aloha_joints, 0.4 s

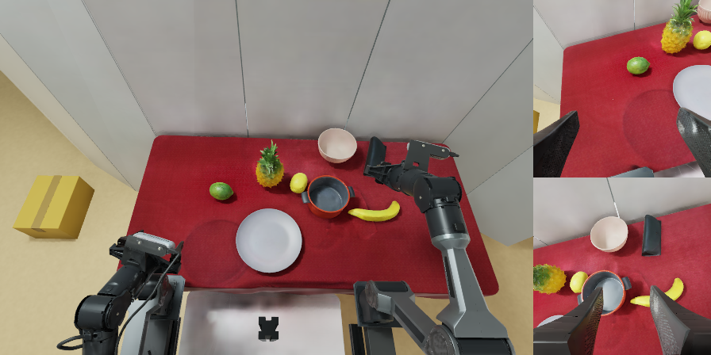R joints 3 57 -57 -2 52 14, 282 -310 317, 67 1 -75, -15 -98 -15, 47. L joints 3 0 -27 -9 67 15, 100 271 256, 80 -12 -58, -22 -97 -10, 100. Camera -118 -4 962, 50 2 -87, 3 -100 0
[0.052, 0.003, -0.473, -0.162, 1.178, 0.257, 1.00, 0.050, 0.994, -0.998, -0.041, 0.906, 0.236, 0.48]

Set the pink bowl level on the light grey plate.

[0.052, 0.003, -0.473, -0.162, 1.178, 0.257, 1.00, 0.035, 1.261, -1.147, -0.033, 0.861, 0.292, 0.46]
